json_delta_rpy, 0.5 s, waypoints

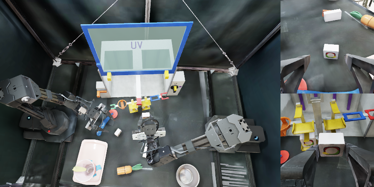R 30 -25 184, 93 16 -33, 17 -99 0, 36. L 4 167 68, -36 -80 -47, -91 42 -2, 61. Camera -192 -4 1000, 39 2 -92, 6 -100 1

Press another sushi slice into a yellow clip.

{"right": {"position": {"x": 13.1, "y": -1.5, "z": 7.7}, "rotation": {"roll": 0.6, "pitch": 0.0, "yaw": -1.2}, "grip": 0.00}, "left": {"position": {"x": 29.6, "y": 19.3, "z": 59.6}, "rotation": {"roll": -6.1, "pitch": 1.7, "yaw": 14.7}, "grip": 1.00}}
